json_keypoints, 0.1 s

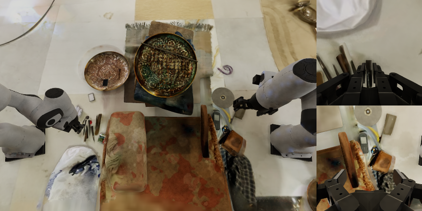R 74 -382 322, 1 1 -100, -23 -97 -1, 85. L 63 459 26, -28 8 -96, 29 96 0, 13. Camera -154 -23 1017, 34 1 -94, 0 -100 -1
{"right": {"points": [72.3, -383.2, 441.9, 86.0, -330.9, 322.6, 62.1, -433.1, 321.2]}, "left": {"points": [97.0, 449.3, 140.7, 67.8, 475.2, 26.0, 58.1, 443.5, 26.1]}}

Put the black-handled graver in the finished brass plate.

{"left": {"points": [97.3, 450.3, 138.9, 66.5, 470.3, 24.2, 60.5, 450.9, 24.2]}}
